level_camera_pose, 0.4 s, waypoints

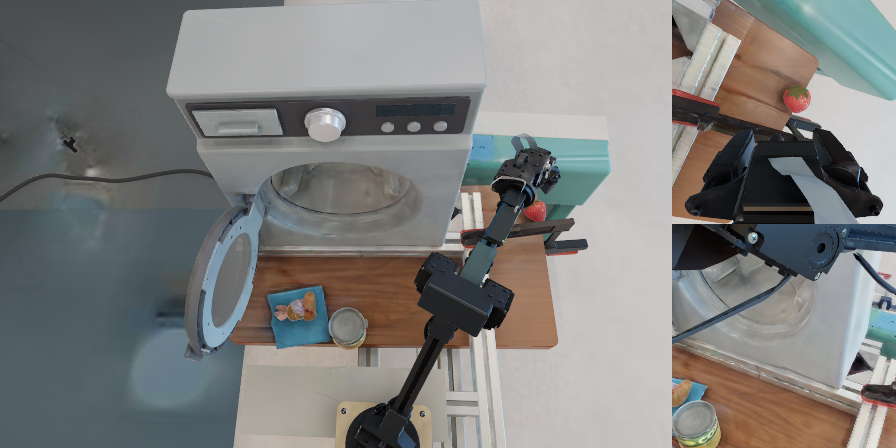R 269 774 395, 24 96 16, 85 -29 45, 48. Camera 923, -8 91 41, 100 9 0
R567693349524596516585471545048

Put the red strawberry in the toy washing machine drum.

R575706356525596515585471544048
